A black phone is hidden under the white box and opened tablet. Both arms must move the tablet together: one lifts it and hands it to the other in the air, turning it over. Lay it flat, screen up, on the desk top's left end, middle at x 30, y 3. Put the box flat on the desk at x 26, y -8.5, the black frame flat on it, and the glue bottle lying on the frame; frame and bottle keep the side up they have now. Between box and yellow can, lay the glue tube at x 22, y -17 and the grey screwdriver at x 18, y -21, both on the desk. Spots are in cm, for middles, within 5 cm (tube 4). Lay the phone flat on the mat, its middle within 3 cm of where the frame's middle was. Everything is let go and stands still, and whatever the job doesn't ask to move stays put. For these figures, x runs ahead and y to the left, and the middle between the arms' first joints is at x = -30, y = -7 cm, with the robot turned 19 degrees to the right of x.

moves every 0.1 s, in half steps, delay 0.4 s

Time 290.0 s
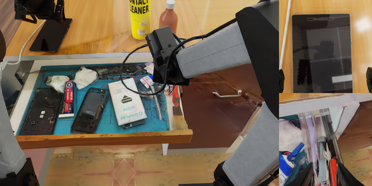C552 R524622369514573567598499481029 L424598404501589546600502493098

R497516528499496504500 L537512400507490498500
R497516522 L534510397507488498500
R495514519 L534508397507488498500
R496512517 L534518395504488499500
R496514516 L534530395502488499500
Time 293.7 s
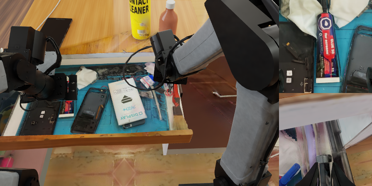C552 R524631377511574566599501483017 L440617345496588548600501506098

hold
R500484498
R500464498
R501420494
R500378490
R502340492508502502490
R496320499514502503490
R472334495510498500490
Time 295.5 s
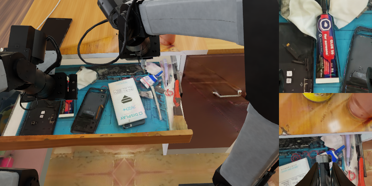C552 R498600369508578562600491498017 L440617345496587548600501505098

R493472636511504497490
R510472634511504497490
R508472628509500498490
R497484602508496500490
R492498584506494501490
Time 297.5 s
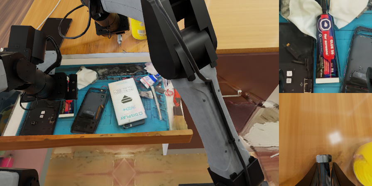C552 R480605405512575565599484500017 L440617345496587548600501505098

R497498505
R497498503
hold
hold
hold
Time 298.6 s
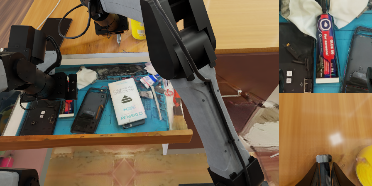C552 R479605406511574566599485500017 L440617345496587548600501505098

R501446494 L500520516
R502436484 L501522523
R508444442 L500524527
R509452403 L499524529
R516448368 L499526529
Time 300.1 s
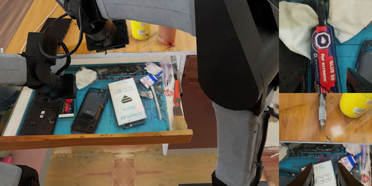C552 R483590368507576564599487505028 L441628354496588548600501505051

R632474442488492505500 L498528493
R628478441486490505500 L498524493
R627480437486488505500 L498518493
R619484437486486505500 L498512493
R608488436486484505500 L498510493
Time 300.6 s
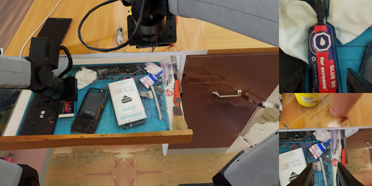C552 R510581360506578563600494498028 L441631354496588548600501505051

R587494439487482503500 L498512491
R567498444487480503500 L498512491
R543502451487480503500 L498512491
R529500458491482504500 L499508494
R509496465495484503500
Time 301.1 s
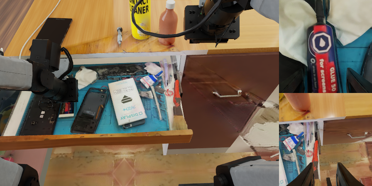C552 R538575353504581559600499495028 L441632355496587549600501506051

R497490472500486502500
R491488477502490500500
R495486480504494501500
R496484483504496501500
R496484483504496501500
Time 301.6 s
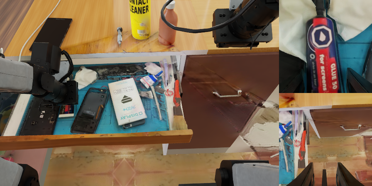C552 R548577349500585553600501499028 L441634354496587548600501505051

R498488485
R498492491
R501498496
hold
hold
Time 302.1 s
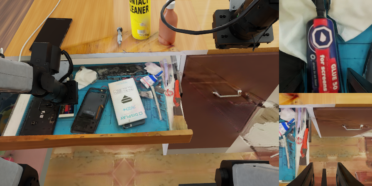C552 R547576347498585553600501502028 L440634354496587549600502505051

hold
hold
L498500500500498500460
L498500500500498500460
L500500500500500500462
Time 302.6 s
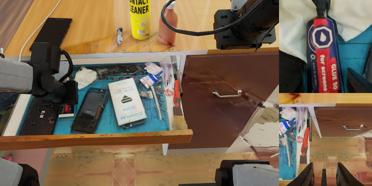C552 R547575346497584553600501503028 L440634354496587548600502505051

L500500500500500498462
L500500500500500498462
hold
hold
hold
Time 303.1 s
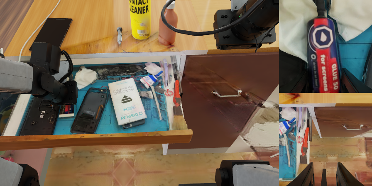C552 R547575346497584553600501503028 L440634354496587548600502505039

hold
L500470498
L500442498
L500396490
L501356494
L504336491
L506340477
L523376498489502501490
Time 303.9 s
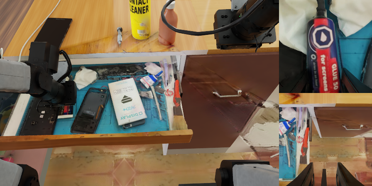C552 R547575346497584554600501503028 L440632352496588547600501506039

L541404527487506503490
L559448568487508503490
L563482594491508504490
L561498610495506505490
L561494620499504506490
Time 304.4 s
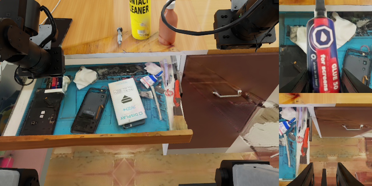C552 R547575346497585553600501503028 L442601355497585553600500505039

L563480629505504505490
L566474632507506504490
L561478618505506503490
L556484607503506505490
L549498586501504506490
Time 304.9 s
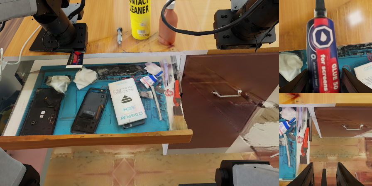C552 R547575346497585553600501503028 L454601376500589546600501498039

L544506571501504506490
L531524541499504506490
L520536519
L511534507
L509530506
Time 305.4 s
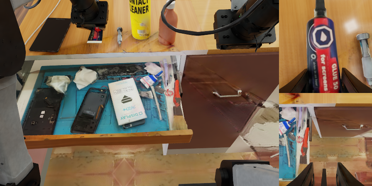C552 R547575346497585553600501503028 L465600400502587548600501493039

L508518508
L510508511505500503490
L510500511505500503490
L510500511505500503490
L509502506
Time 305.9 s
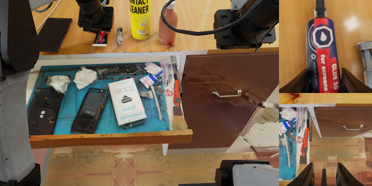C552 R547575346497584553600501503028 L467607402502589546600502492039

L509502506
L507502504
L505502503
hold
hold
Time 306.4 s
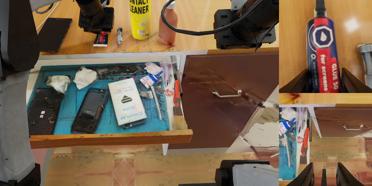C552 R547575346497584554600501503028 L468607403502588547600502492039

hold
L500496502
L500496502
hold
hold
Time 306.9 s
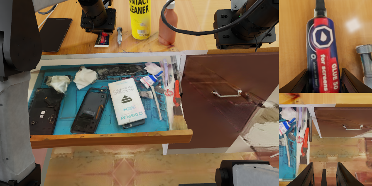C552 R547575346497584554600501503028 L468608404501588548600504492039

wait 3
L501496502500500500514
L501494502500500500511
L502484500500500500510
L500478498
L499466487
L497456479
L505454429494498501500
L512452384494494501500
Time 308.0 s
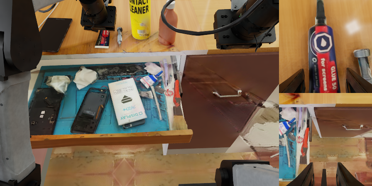C552 R547575346497584554600501503028 L469606405501587550600503492050

L529462340496484501500
L546462330500474498500
L551478333503466497500
L546498338503458497500
L535514342502452499500
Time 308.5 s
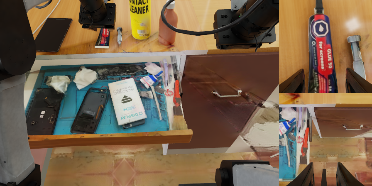C552 R547575346497584554600501503028 L470601396500588547600504493050

L529518340502448499500
L516534360502452499500
L505552380502454499500
L484570424502464500500
L473576460501472502500
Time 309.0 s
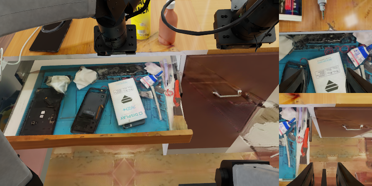C552 R547575346497584554600501503028 L485599364495588547600503506050

L474560489506480501500
L482548500506488501500
L485532501503492503500
L484522496501494504500
L483512494501496506500
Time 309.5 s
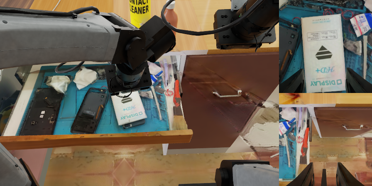C552 R547575346497584554600501503028 L489611345487588545597502523050

L480510491501496506500
L478512490498496508500
L476512488498496510500
L480508489498498508500
L484506490499498506500
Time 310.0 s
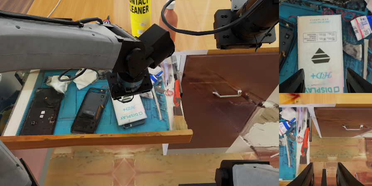C552 R547575346497584554600501503028 L490614347488587547596499526050

L487504493
L493498496
L498496500
L500494500
L502494500
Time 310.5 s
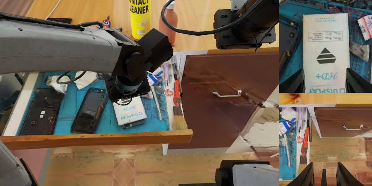C552 R547575346497584554600501503028 L487616346485587547596502528050

L502494500
L502494500
L502494500
L502494500
L502496500
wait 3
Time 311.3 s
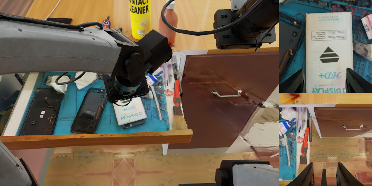C552 R547575346497584554600501503028 L487616345484587546596503528050

L502520509500500500540
L502540517500502500540
L504558524498502500531
L502572525498502501510
L504572524496502501506
L505562520
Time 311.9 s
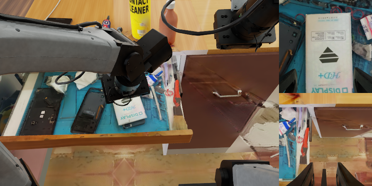C552 R547575346497584554600501503028 L487616345485587547596502528078

L508544516
L508540510
L505540505
L502544500
L500546500495504503500
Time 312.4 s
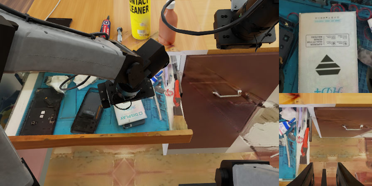C552 R547575346497584554600501503028 L487625349484587547596502529098

L502544500496502501500
L502544500496502501500
L502540500
L500534500
L500528498494502501500
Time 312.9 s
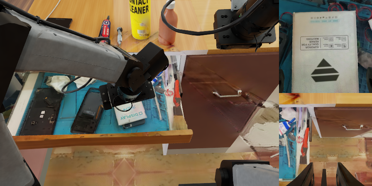C552 R547575346497584554600501503028 L487628350484586548596501528098

L500524498494502501500
L499524498493502502500
L499524498493502502500
L499522498494502501500
L502514499
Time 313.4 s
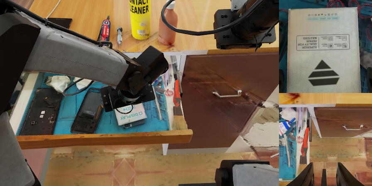C552 R547575346497584554600501503028 L487630350485586548596501528098

L502506499
hold
hold
hold
hold
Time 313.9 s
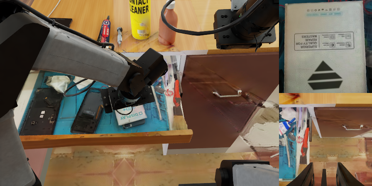C552 R547575346497584554600501503028 L487633350484587546596502528098

hold
L498500500500500502460
L500500500501500502460
L500500500502500500460
L500500500502500500460
L500500500500500500460
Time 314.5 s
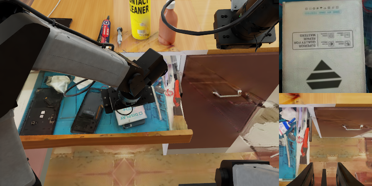C552 R547575346497584554600501503028 L487633350485587546596502527091

L500500500500500502460
hold
hold
hold
hold
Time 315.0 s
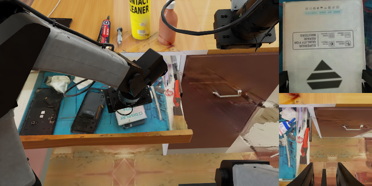C552 R547575346497584554600501503028 L487634350485587546596502527081

L498472500
L498446501
L501402502
L503362505
L501332515508502494490
L489326518508502494490
L462356536502508499490
L439384555500512502490
L422424575497518503490
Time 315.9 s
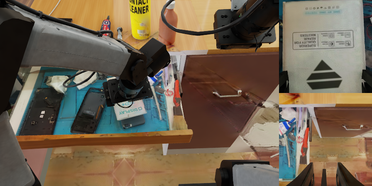C552 R547575346497584554600501503028 L488623350483588544596505527081

L423448588498526501490
L430464598500532498490
L440474609501534496490
L448480619503536495490
L453480624506538493490
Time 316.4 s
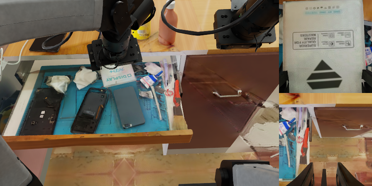C552 R547575346497584554600501503028 L478602362484587546597504526081

L453476622510538492490
L456470621512538493490
L460468614512534493490
L463468606512532493490
L471482585510528494490
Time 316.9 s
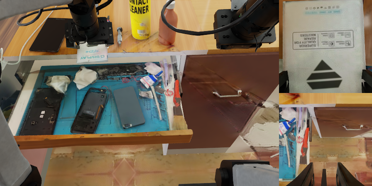C552 R547575346497584554600501503028 L461603382488590542599507513081

L477496568507526496490
L491512543507520496490
L503520528508516494490
L512512519510510492490
L512510519512508493490
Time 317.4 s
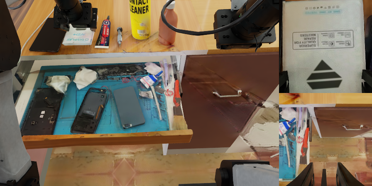C552 R547575346497584554600501503028 L449603401495589545600505499081

L509498523512506493490
L509490523514504493490
L508490518512504495490
L506488516510502494490
L507488514510502494490
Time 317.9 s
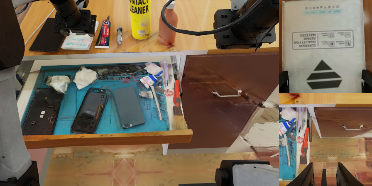C552 R547575346497584554600501503028 L448609403498590543600506493081

L507486514510502494490
L505488514508502494490
L504486509507502496490
L501488506
L499488504
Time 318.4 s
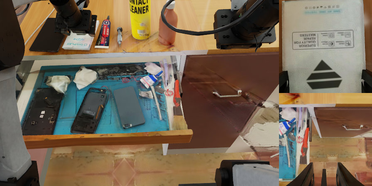C552 R547575346497584554600501503028 L448610404499589545600505493081

L500488502
L500488502
L500488500
L500488500
L500488500
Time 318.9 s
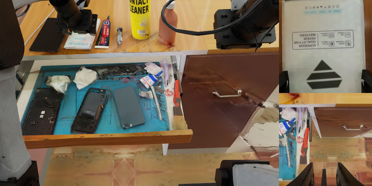C552 R547575346497584554600501503028 L449610405501588547600503492081

L498490500
L500490500
L500490500
L500490500
L500492500
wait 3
L500500500498500500515
L500500500498500500515
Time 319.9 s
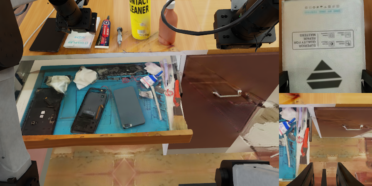C552 R547575346497584554600501503029 L449608406501588548600503492081

L500488500498500500513
L500478500
L499460494
L498452485
L503450439
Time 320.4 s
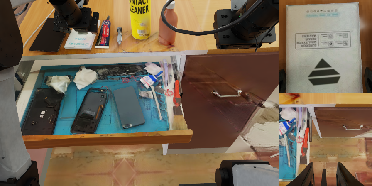C552 R547575346497584554600501503029 L449608406501588548600503492094

L506448399
L515470355496504501500
L520494342496506499500
L529520342494508499500
L530530353496508499500
